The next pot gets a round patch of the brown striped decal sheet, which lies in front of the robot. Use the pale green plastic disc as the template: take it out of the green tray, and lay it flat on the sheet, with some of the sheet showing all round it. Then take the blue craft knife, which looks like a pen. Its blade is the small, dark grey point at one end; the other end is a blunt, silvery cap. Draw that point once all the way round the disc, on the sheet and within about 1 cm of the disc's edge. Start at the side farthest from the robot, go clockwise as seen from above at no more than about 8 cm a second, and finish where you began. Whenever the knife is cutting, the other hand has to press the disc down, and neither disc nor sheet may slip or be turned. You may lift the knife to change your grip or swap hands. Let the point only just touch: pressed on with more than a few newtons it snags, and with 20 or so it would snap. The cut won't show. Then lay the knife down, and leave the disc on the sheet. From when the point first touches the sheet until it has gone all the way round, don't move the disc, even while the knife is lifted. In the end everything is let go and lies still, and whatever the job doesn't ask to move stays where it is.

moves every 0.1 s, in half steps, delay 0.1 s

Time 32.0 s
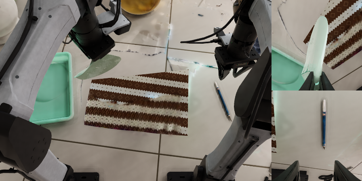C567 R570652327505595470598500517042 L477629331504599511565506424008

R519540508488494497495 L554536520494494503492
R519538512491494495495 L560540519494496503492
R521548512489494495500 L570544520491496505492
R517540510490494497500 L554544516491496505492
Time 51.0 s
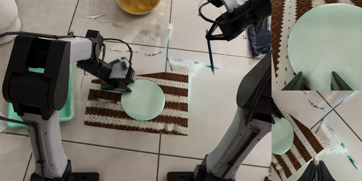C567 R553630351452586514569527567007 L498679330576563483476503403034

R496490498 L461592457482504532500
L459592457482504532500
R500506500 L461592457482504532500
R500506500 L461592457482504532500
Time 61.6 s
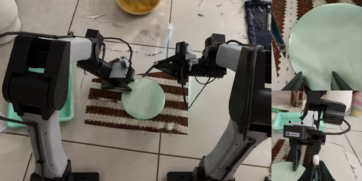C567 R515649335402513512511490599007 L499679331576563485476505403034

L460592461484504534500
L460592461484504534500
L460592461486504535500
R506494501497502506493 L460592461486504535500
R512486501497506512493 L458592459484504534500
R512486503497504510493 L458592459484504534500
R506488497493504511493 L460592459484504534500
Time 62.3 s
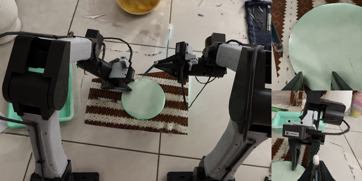C567 R516649336402514512511488599007 L499679331576563485476505403034

R508488499495504511493 L460592461484504534500
R508488499495504511493 L458592461484504534500
R507488495491504511493 L460592461484504534500
R506488497493504511493 L460592461486504535500
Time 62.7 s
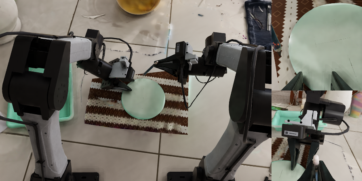C567 R516649336402514513511487599007 L499679331576563485476505403034

R504490496493502511493 L460592461486504535500
R503490494495502509493 L460592461484504534500
R500492498499500508493 L458592459484504534500
R500496498 L460592461484504534500
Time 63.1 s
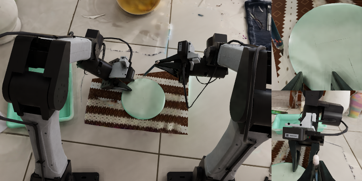C567 R516648336402511514513491599007 L499679331576563485476505403034

L460592461484504534500
L460592461484504534500
L460592461486504535500
R502504502 L460592461486504535500
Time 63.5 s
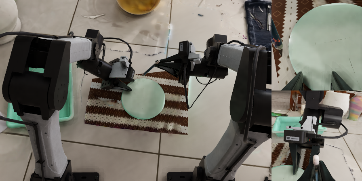C567 R516647335401509514513490599007 L499679331576563485476505403034

R502504502 L458592461484504534500
R501504506 L458592459484504534500
R499504506 L460592461484504534500
R500504502 L460592461484504534500
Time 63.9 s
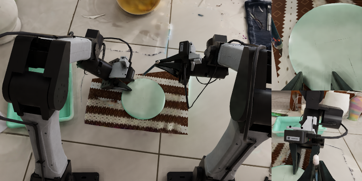C567 R517647335401509513513490599007 L499679331576563485476505403034

L460592461486504535500
L460592461486504535500
L458592459484504534500
L458592459484504534500
L460592459484504534500
R494504499500498496493 L460592461484504534500
R490508499501496494493 L460592461484504534500
R484510496503496492493 L460592461484504534500
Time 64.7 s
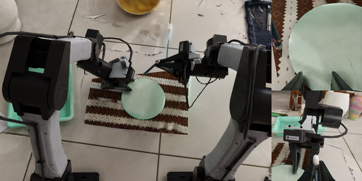C567 R517647336401509514513490599007 L499679331576563485476505403034

R486510496503496492493 L460592461486504535500
R485508488494496495493 L460592461486504535500
R486506484494496497493 L458592459484504534500
R488504484496496496493 L458592459484504534500
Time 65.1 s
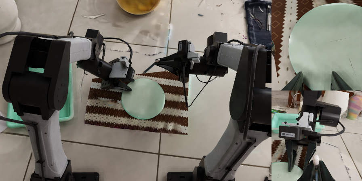C567 R517648337402511514512487598007 L499679331576563485476505403034

R488504484496496498493 L460592459484504534500
R487504486 L460592461484504534500
R491502489 L460592461484504534500
R495502491 L460592461486504535500
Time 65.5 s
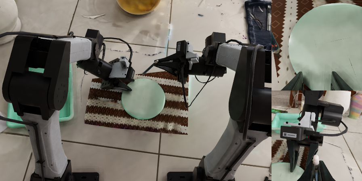C567 R515649336401512512511489599007 L499679331576563485476505403034

R499500494 L460592461486504535500
R498498496 L458592459484504534500
L458592459484504534500
L458592459484504534500
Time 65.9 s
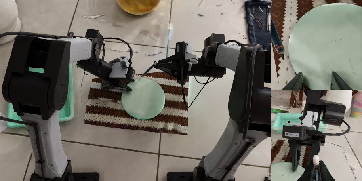C567 R515649336401512512511489599007 L499679331576563485476505403034

L460592461484504534500
L460592461484504534500
L460592461486504535500
L460592461486504535500
L460592461484504534500
L458592459484504534500
L460592461484504534500
R504502502500502498493 L460592461484504534500
R508504501498502498493 L460592461484504534500
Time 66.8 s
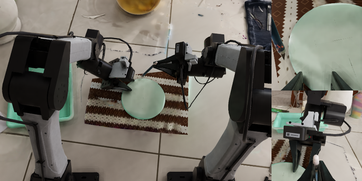C567 R515649335401513512510489599007 L499679331576563485476505403034

R512504501494504497493 L460592461486504535500
R515506506496506498493 L460592461486504535500
R521504508494508497493 L460592459484504534500
R529502507490510499493 L460592459484504534500
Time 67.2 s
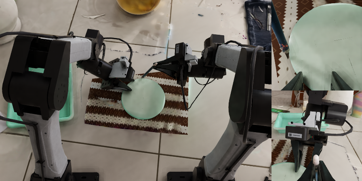C567 R515649335402513512510490599007 L499679331576563485476505403034

R539502509488514501493 L460592459484504534500
R545504511488516501493 L460592459484504534500
R545504509486516500493 L460592459484504534500
R546506505484516500493 L458592461484504534500
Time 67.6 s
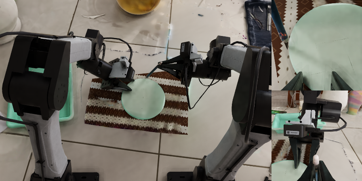C567 R520649335402513517517496599007 L499679331576563485476505403034

R546506503482516500493 L458592461484504534500
R546506503482514500493 L460592461486504535500
R544506501482514500493 L460592461486504535500
R542508505486514498493 L460592459484504534500
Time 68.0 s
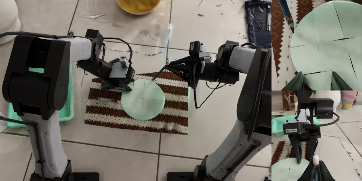C567 R526648334404513523524507597007 L499679331576563484476505403034

R542510505484514498493 L460592459484504534500
R542508501482514502493 L460592461484504534500
R541508497480514502493 L460592461484504534500
R538508498482514500493 L460592461484504534500
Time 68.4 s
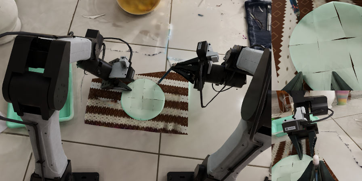C567 R531649334405515527529516594007 L499679331576563484476505403034

R537508496482512500493 L460592461486504535500
R535510492478512501493 L460592461486504535500
R533510492480510500493 L460592461484504534500
R531510491482510500493 L460592459484504534500
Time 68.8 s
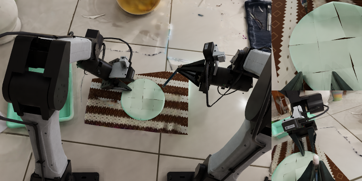C567 R534649332406517530533524591007 L499679331576563484476505403034

R529510489482508500493 L460592461484504534500
R527510489480508500493 L460592461484504534500
R523510489482506498493 L460592461484504534500
R521512488484504498493 L460592461486504535500
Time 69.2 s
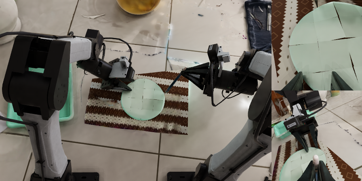C567 R537650330407520531536535587007 L499679331576563484476505403034

R518510486482502498493 L460592461486504533500
R516510488484502498493 L460592461484504534500
R509512489486498496493 L460592459484504534500
R504512486486496496493 L460592461484504534500
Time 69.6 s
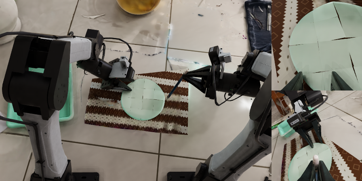C567 R538650327407522528536543583007 L499679331576563484476505403034

R500512486486494496493 L460592461484504534500
R496512485488492497493 L460592461484504534500
R493512487488492497493 L460592461486504533500
R491512487491490495493 L460592461486504533500
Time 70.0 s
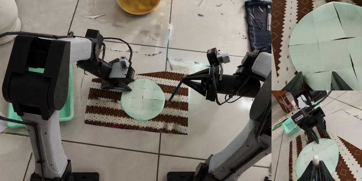C567 R537651324406525524534549580007 L499679331576563484476505403034

R483512486491488495493 L460592459484504534500
R480510486490486497493 L460592459484504534500
R478510485490486497493 L460592461484504534500
R475510487492486497493 L460592459484504534500
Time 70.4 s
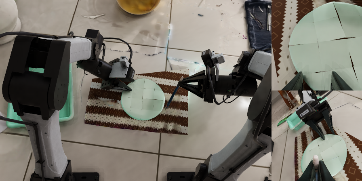C567 R533651321405528516529552580007 L499679331576563484476505403034

R473510487494484497493 L460592461484504534500
R471508487494484497493 L460592461484504534500
R469508488496484498493 L460592461486504535500
R469508490498484498493 L460592461486504533500
